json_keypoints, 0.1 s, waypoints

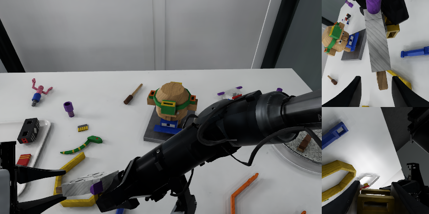R 182 66 113, -18 79 -58, -71 30 64, 33. L 201 161 125, 52 -72 -46, -70 -5 -71, 35. Camera -2 -21 470, 76 1 -65, 0 -100 -1
{"right": {"points": [204.3, -29.4, 182.3, 201.0, 57.9, 95.8, 163.2, 73.7, 129.6]}, "left": {"points": [138.8, 247.6, 180.1, 181.5, 159.9, 105.0, 220.1, 162.5, 144.2]}}

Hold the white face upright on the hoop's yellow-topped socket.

{"right": {"points": [200.8, -23.4, 178.0, 180.3, 70.3, 105.1, 166.5, 75.6, 118.5]}, "left": {"points": [137.6, 247.3, 180.7, 181.0, 159.9, 105.6, 219.8, 163.0, 144.8]}}
